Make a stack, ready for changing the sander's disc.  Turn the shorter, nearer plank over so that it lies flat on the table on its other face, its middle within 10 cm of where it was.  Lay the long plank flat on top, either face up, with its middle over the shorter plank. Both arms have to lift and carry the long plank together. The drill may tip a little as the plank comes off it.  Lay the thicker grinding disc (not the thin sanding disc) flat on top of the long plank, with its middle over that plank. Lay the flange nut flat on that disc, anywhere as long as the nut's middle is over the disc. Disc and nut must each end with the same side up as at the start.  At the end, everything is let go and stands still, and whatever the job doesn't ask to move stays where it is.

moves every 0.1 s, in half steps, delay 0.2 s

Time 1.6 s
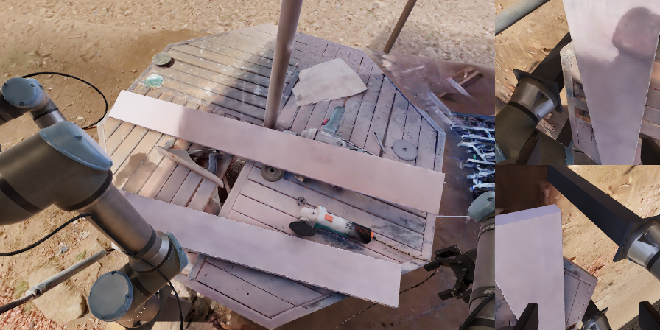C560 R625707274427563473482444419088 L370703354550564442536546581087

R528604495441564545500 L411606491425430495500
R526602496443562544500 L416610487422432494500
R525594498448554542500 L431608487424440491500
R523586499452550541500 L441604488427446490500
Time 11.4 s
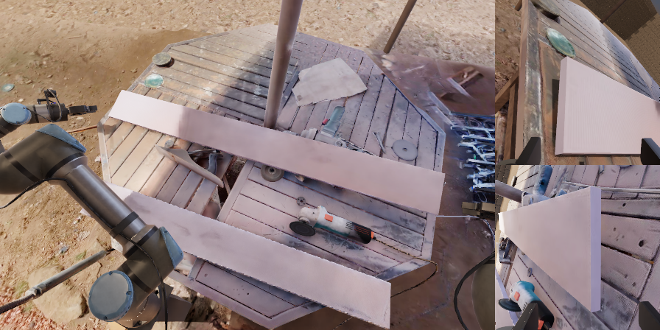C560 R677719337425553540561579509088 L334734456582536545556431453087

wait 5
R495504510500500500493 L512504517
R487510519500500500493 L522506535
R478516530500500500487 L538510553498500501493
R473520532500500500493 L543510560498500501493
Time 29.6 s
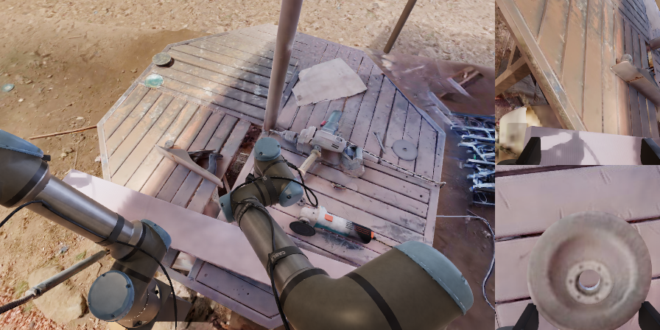C560 R515739349505600496586493450087 L321715378573561530568431475087

R478488375502486499490
R478490375503486501490
R476492375503484501490
R479496383503484503490
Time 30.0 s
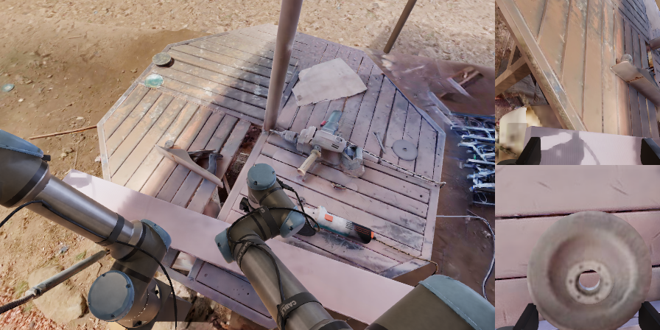C560 R511737326506600496590493457087 L321715378573561530568431475087

R479496389502484506490
R482502405502488508490
R483508417502488508490
R486520439502492506490
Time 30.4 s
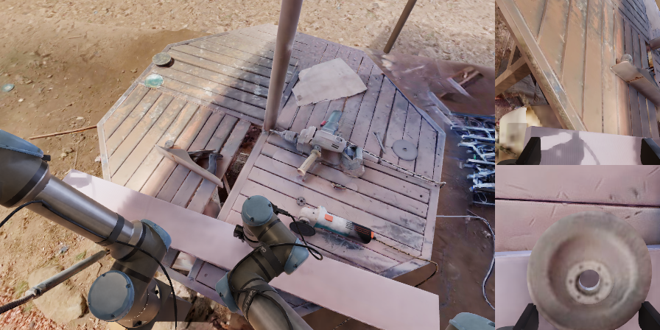C560 R507736305504600499594496466087 L321715378573561530568431475087

R490526451501492504490
R495528472
R497526484
R499516496
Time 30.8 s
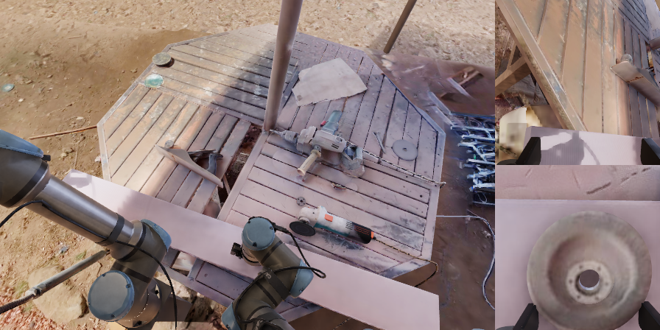C560 R505739294500600500596500471087 L321715378573561530568431475087

R499510498
hold
hold
hold
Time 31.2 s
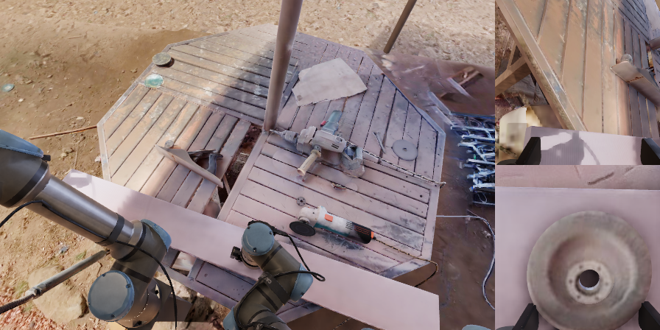C560 R505741293500600500596500472087 L321715378573561530568431475087

hold
R499502498500500500514
hold
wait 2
R502478499
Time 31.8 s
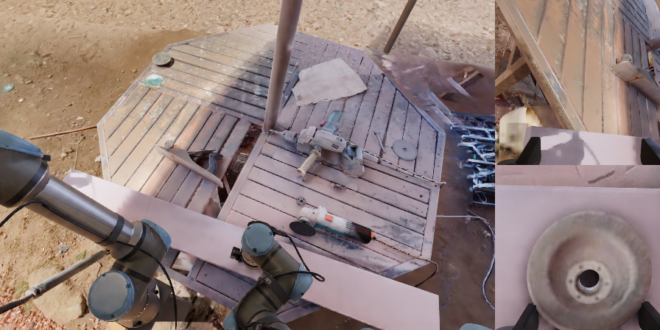C560 R505742293500600500596500472087 L321715378573561530568431475087

R503456501
R522440535499494496500
R542442570498488492500
R568454606496484489500
R580464615494482489500
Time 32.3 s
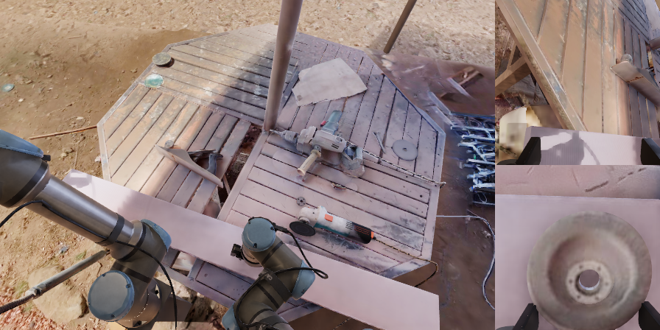C560 R507734296502600500596498473087 L321715378573561530568431475087

R588474623492482490489
R587476625491482492489
R589486625491484497477
R590494622490484503477
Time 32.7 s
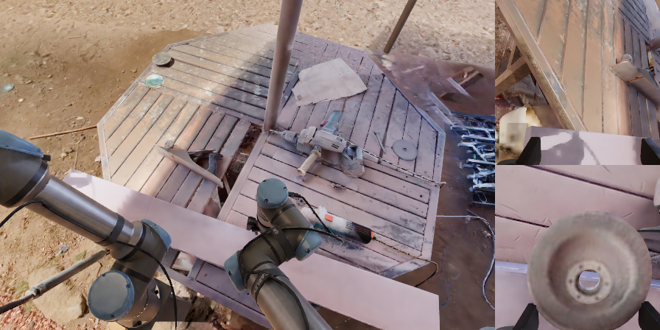C560 R521728316508600496598491485087 L321715378573561530568431475087

R592510609490486508468
R591522599491488511468
R580532577493492511467
R571534563495494510490
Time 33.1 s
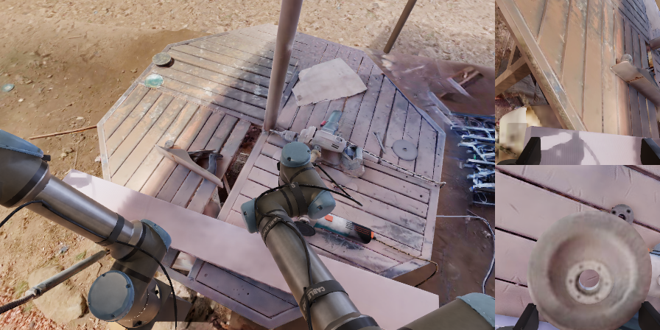C560 R537727338507599491600493495087 L321715378573561530568431475087

R552530542497496509490
R543524534497496509490
R521512518
R509506510
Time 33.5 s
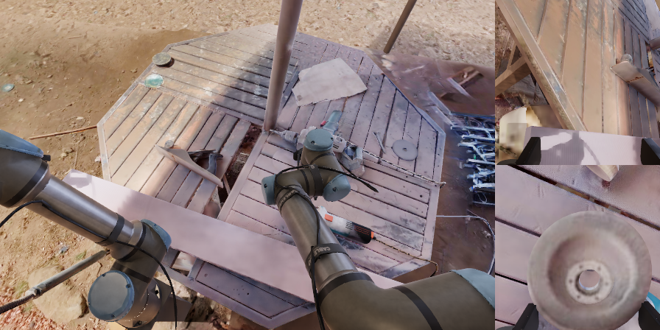C560 R549733349501599488600499499087 L321715378573561530568431475087

hold
hold
R503522495486486496490
R504542492473470494490
R505556490464460493490
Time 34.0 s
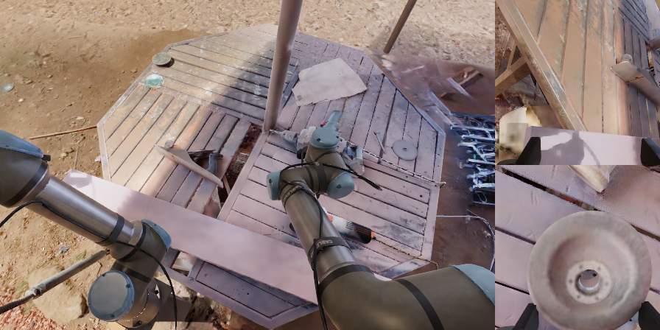C560 R551734350499599487600501500087 L321715378573561530568431475087

R506556487467462494490
R506550485478476497490
R506544485489488499490
R503532489
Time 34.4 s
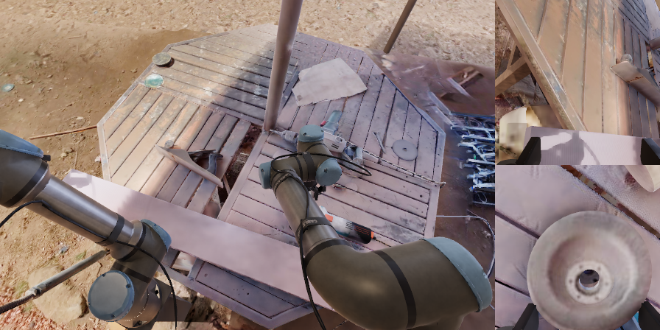C560 R552744348508594468598499522087 L321715378573561530568431475087

R503526491
R503514495
R501506497
hold
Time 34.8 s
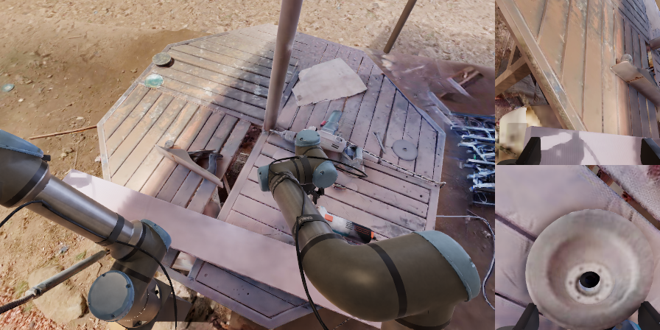C560 R553749346509594466597500525087 L321715378573561530568431475087

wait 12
R500498500
R501488497
R501478496
R501470496
R501468496
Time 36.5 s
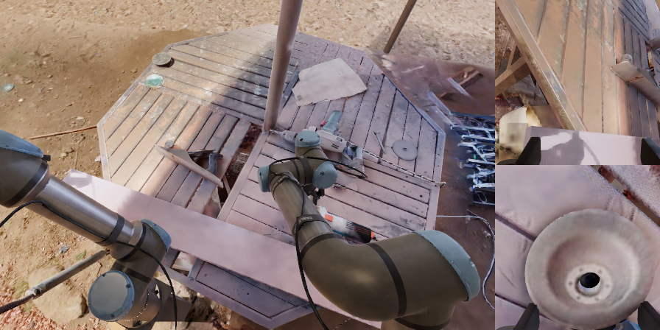C560 R553749346509593465597500525086 L321715378573561530568431475087

R499478498500500500473
R500486500500500500484
R499494503
R500500500
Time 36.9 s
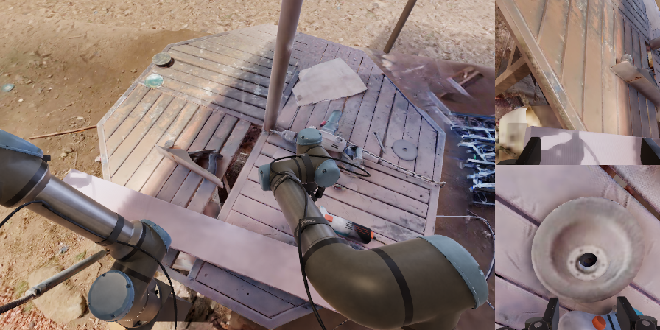C560 R553745345509593465597500525055 L321715378573561530568431475087

hold
hold
hold
hold
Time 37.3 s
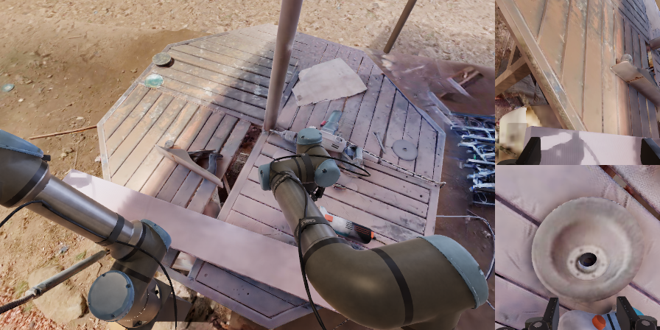C560 R553745345509593465597500525055 L321715378573561530568431475087

R498480507
R496462514
R494442527501480504500
R494438533501460508500
R494458533501426515507
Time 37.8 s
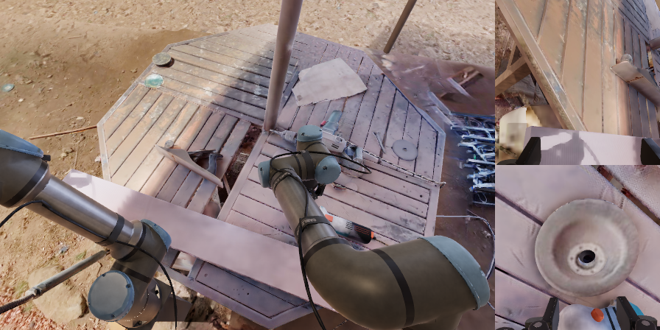C560 R553741346509593465597500525055 L321715378573561530568431475087

R497484528502410518507
R497506524500396521515
R499510521500396519509
R499512521498394520516
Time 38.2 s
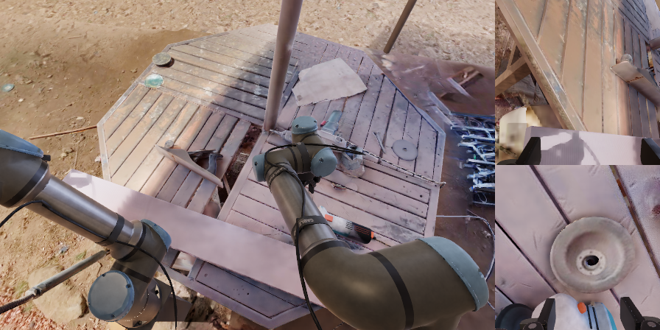C560 R552735351515595471575508565061 L321715378573561530568431475087

R498512520498394520510
R499510521496394520515
R497510522498396520508
R497512522498394520510
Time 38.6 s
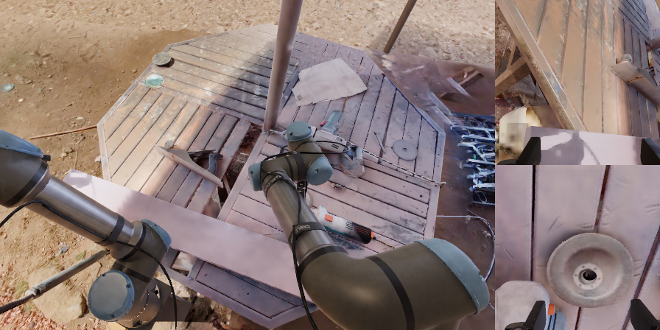C560 R553738355519597481517515597077 L321715378573561530568431475087

R497514522498394520500
R499516521498394520500
R499516521498396520500
R497518518497398518500
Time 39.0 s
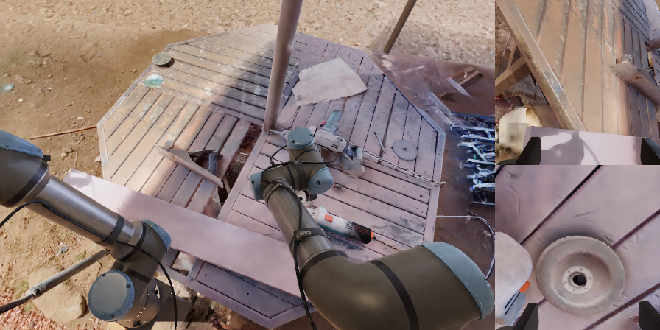C560 R552740359515598492451515586088 L321715378573561530568431475087

R497518516499402515500
R498522513499414515500
R497526511501424515500
R499534509499442511500
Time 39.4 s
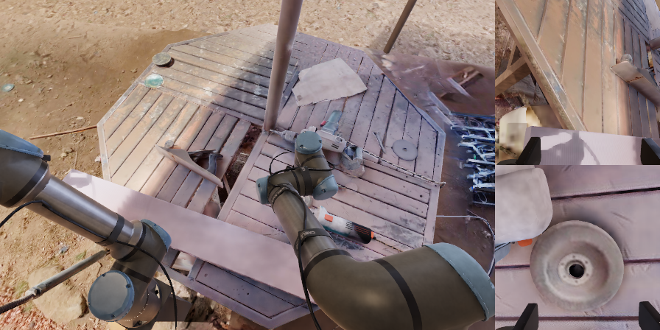C560 R552743363507600498409508540088 L321715378573561530568431475087

R498544507501452508500
R499542504499474504500
R500536500501486504500
R499520498
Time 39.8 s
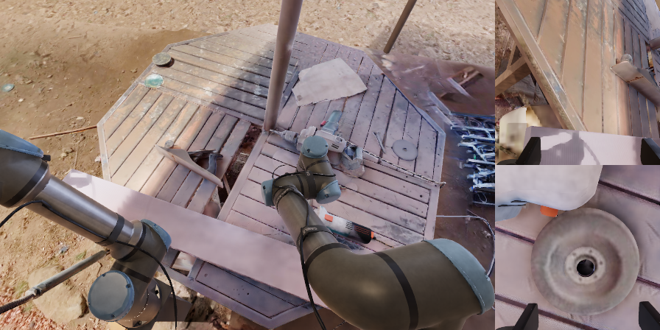C560 R551749365501600499400501504088 L321715378573561530568431475087

R499510498
R500502500
hold
R500504500
